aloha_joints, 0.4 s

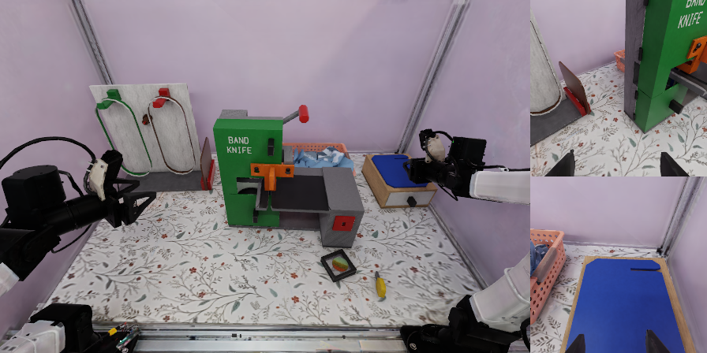R joints -10 90 50 11 -14 -11, 453 -449 168, 90 7 -43, 10 -99 6, 44. L joints -4 36 32 -15 32 10, 252 293 252, 76 -59 -26, -61 -79 -1, 66. Camera -174 6 647, 77 1 -64, 0 -100 -1
[-0.065, 0.624, 0.564, -0.268, 0.557, 0.173, 0.70, -0.172, 1.570, 0.878, 0.200, -0.250, -0.186, 0.47]

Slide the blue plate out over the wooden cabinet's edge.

[-0.065, 0.624, 0.564, -0.268, 0.557, 0.173, 0.70, -0.139, 1.820, 1.263, -0.139, -0.170, -0.151, 0.47]
